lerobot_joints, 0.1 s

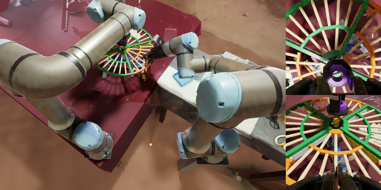R joints 98 -87 128 -161 -54 130, 465 56 198, 32 64 -70, 91 -40 5, 8. L joints 64 -86 96 -101 -89 -341, 527 191 264, 3 2 -100, 71 70 3, 38. Camera -198 44 975, 47 3 -88, 3 -100 -1
{"right_j1.pos": 97.7, "right_j2.pos": -87.1, "right_j3.pos": 128.3, "right_j4.pos": -161.1, "right_j5.pos": -53.7, "right_j6.pos": 130.2, "right_grip.pos": 9, "left_j1.pos": 63.7, "left_j2.pos": -85.9, "left_j3.pos": 95.7, "left_j4.pos": -101.2, "left_j5.pos": -89.1, "left_j6.pos": -340.6, "left_grip.pos": 44}

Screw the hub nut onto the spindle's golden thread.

{"right_j1.pos": 97.7, "right_j2.pos": -87.1, "right_j3.pos": 128.3, "right_j4.pos": -161.1, "right_j5.pos": -53.7, "right_j6.pos": 130.2, "right_grip.pos": 0, "left_j1.pos": 63.4, "left_j2.pos": -85.9, "left_j3.pos": 96.5, "left_j4.pos": -101.9, "left_j5.pos": -88.6, "left_j6.pos": -340.9, "left_grip.pos": 0}
